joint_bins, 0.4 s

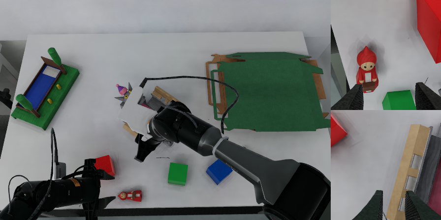R joints 51 108 -84 8 49 -21, 262 64 110, 15 35 -92, 92 -39 0, 22. L joints -24 54 -20 -35 39 -93, 139 150 77, 20 -48 -85, 98 9 18, 47. Camera 4 -3 850, 42 1 -91, 0 -100 -1

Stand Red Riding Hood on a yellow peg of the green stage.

115 139 114 124 130 139 60 109 143 132 115 108 140 129
